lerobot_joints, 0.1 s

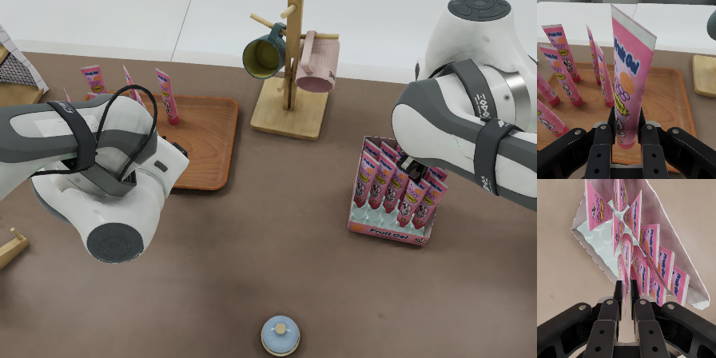R joints 60 4 -38 -115 -1 118 -24, 521 -193 161, 2 -3 -100, 75 -66 3, 12. L joints -18 -8 -6 -145 120 151 -139, 555 290 132, 86 16 -49, 17 -98 -2, 24. Camera 2 2 851, 57 7 -82, 12 -99 -1
{"right_j1.pos": 60.4, "right_j2.pos": 4.1, "right_j3.pos": -37.8, "right_j4.pos": -114.5, "right_j5.pos": -0.9, "right_j6.pos": 118.5, "right_j7.pos": -23.9, "right_grip.pos": 13, "left_j1.pos": -18.1, "left_j2.pos": -8.0, "left_j3.pos": -6.4, "left_j4.pos": -144.6, "left_j5.pos": 120.4, "left_j6.pos": 151.5, "left_j7.pos": -138.7, "left_grip.pos": 28}

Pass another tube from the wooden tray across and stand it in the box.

{"right_j1.pos": 61.1, "right_j2.pos": 1.1, "right_j3.pos": -37.6, "right_j4.pos": -112.9, "right_j5.pos": -2.5, "right_j6.pos": 114.0, "right_j7.pos": -20.3, "right_grip.pos": 13, "left_j1.pos": -19.8, "left_j2.pos": -9.4, "left_j3.pos": -8.3, "left_j4.pos": -144.4, "left_j5.pos": 114.1, "left_j6.pos": 152.9, "left_j7.pos": -133.9, "left_grip.pos": 0}
